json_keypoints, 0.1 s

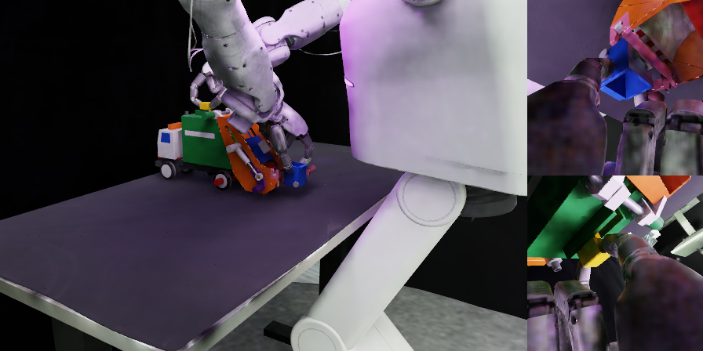R 552 12 195, -1 51 -86, -100 -3 0, 24, tips -38 -79 198, -35 -110 197, -18 -75 99, 1 -78 91, 19 -87 80. L 306 6 74, 3 -12 -99, 5 -99 12, 35, tips -45 74 198, -44 120 199, -17 75 101, 3 76 93, 21 82 84. Camera -227 922 338, 54 -80 -26, -83 -56 0
{"right": {"points": [553.9, -48.7, 299.0, 573.9, 12.5, 195.4, 530.4, 11.4, 195.5], "thumb": [-38.4, -79.0, 198.1], "index": [-35.3, -109.8, 197.0], "middle": [-17.5, -74.8, 99.2], "ring": [1.1, -78.5, 90.6], "little": [19.3, -86.8, 80.1]}, "left": {"points": [303.0, 20.3, 192.8, 307.8, -21.5, 77.1, 305.1, 33.2, 70.4], "thumb": [-45.2, 74.3, 197.7], "index": [-44.3, 120.0, 199.0], "middle": [-16.6, 74.7, 100.7], "ring": [2.8, 75.5, 92.7], "little": [20.6, 82.5, 84.1]}}

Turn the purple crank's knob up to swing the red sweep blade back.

{"right": {"points": [553.8, -48.6, 299.0, 562.5, 12.3, 195.4, 542.1, 11.8, 195.5]}, "left": {"points": [303.0, 20.3, 189.8, 307.0, -4.1, 72.0, 306.0, 15.7, 69.5], "thumb": [-45.3, 73.9, 197.9], "index": [-44.2, 119.6, 198.9]}}
